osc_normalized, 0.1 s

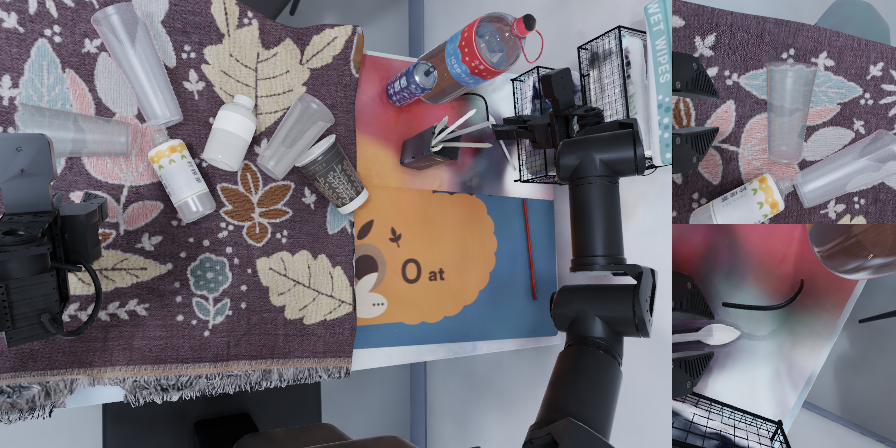R 571 -574 33, 28 -2 -96, 44 -89 14, 30. L 362 284 158, 31 2 -95, 7 -100 0, 27. Camera 299 195 859, 5 -39 -92, -2 -92 39

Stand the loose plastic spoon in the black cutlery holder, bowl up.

[0.010, -0.005, -0.009, 0.000, 0.000, 0.000, 0.42, 0.000, 0.000, 0.000, 0.000, 0.000, 0.000, 0.47]
